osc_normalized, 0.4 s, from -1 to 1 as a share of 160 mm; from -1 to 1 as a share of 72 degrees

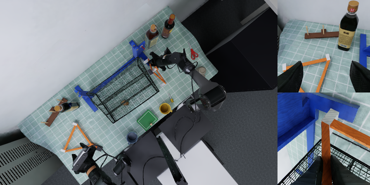R 381 -239 126, 42 44 -80, -85 -13 -52, 11. L 239 359 297, 78 26 -56, 27 -96 -6, 59. Camera 252 -44 1085, 3 -2 -100, -63 -78 0

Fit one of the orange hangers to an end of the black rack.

[-0.013, 0.082, 0.007, 0.011, 0.006, 0.008, 1.00, 0.000, 0.000, 0.000, 0.000, 0.000, 0.000, -0.21]
